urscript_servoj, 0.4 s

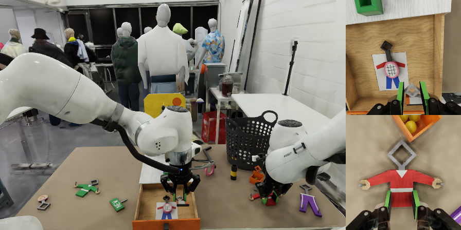R joints 21 -26 -18 -168 -17 150 11, 356 -370 15, 15 2 -99, 15 -99 0, 38. L joints 18 3 -74 -129 7 130 -59, 304 -22 79, 4 3 -100, 2 -100 -3, 26. Camera -309 -14 611, 94 1 -34, 1 -100 -2
servoj([0.3715, -0.4608, -0.3153, -2.9353, -0.3046, 2.6136, 0.1865]) # right
rq_move(138) # right
servoj([0.3212, 0.0600, -1.2952, -2.2436, 0.1171, 2.2644, -1.0371]) # left
rq_move(174) # left

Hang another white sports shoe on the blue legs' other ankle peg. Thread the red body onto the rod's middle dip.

servoj([0.3705, -0.4608, -0.3141, -2.9354, -0.3046, 2.6136, 0.1865]) # right
rq_move(255) # right
servoj([0.1735, 0.0426, -1.2363, -2.2277, 0.5634, 2.2027, -1.3737]) # left
rq_move(255) # left
